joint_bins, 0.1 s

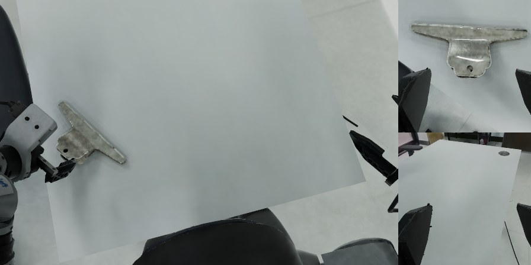R joints 16 -16 -71 -39 24 47 80, 169 -279 200, 89 38 -26, 39 -92 -2, 80. L joints -29 59 -7 -9 5 56 -77, 287 213 83, 26 -39 -88, -82 -58 2, 80. Camera 103 8 722, 22 -6 -97, -28 -96 0

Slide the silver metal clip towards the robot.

128 128 128 128 128 128 128 255 126 129 124 129 128 126 128 255
